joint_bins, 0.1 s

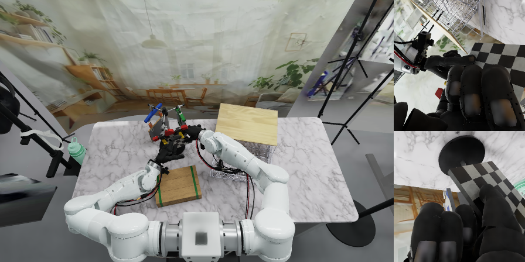R joints -34 -70 18 -71 -16 10 12, 562 87 205, -16 79 -60, -99 -15 7, 5, tips 11 -133 188, 20 -139 178, 11 -119 114, 15 -111 103, 21 -115 96. L joints 50 -30 -8 -100 -10 -11 39, 466 95 242, 13 -98 -18, 99 12 4, 90, tips -76 97 199, -65 212 195, -11 118 119, -7 115 105, 2 117 92. Camera -119 -7 1290, 56 2 -83, -1 -100 -3

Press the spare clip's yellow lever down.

128 128 128 128 128 128 128 0 128 128 128 128 128 128 128 128 128 128 128 128 128 128 128 128 125 128 132 128 127 128 254 128 128 128 128 128 128 128 128 128 128 128 128 128 128 128
